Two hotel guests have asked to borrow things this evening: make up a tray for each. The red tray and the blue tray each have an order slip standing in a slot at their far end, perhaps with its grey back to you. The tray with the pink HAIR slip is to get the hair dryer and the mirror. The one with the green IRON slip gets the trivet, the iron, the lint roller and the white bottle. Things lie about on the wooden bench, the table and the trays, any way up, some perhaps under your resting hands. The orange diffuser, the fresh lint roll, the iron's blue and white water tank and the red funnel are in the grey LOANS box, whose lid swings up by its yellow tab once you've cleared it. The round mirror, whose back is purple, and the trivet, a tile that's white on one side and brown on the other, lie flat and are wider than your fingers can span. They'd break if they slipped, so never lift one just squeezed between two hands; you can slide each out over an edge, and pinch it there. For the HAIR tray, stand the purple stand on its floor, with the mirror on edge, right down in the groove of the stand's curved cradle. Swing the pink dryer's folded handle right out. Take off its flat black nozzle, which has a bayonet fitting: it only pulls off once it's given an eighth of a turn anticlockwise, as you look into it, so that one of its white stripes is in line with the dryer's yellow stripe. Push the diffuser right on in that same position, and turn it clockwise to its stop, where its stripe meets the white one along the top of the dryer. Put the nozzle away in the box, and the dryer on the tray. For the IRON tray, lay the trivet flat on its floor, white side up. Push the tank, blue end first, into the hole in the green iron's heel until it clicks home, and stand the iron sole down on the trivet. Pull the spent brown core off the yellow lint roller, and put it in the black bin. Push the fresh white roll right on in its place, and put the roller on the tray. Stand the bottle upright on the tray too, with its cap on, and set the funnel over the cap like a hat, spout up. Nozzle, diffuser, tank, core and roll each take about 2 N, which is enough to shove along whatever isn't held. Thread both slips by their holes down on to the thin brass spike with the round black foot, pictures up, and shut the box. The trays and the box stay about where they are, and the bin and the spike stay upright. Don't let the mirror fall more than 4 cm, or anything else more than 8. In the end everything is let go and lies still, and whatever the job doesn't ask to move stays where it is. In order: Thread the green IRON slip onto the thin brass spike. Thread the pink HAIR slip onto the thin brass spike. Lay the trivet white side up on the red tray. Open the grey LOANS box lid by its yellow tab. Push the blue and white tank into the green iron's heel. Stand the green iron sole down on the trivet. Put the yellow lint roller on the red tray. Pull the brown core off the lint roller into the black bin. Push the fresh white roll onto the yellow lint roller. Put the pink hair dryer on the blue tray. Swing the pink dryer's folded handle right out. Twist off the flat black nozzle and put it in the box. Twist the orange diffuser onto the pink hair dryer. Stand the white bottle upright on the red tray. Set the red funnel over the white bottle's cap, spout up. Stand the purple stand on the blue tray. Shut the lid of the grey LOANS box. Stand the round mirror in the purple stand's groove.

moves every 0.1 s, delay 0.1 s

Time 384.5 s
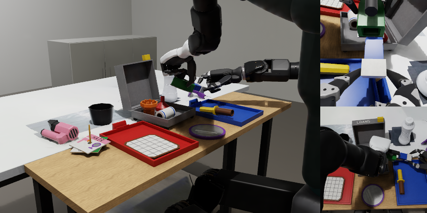C517 R538568527423546456442478578033e647548515 L520557508511594532440481578046e525471444

L497496501
L498497501
L498498501
L498498500
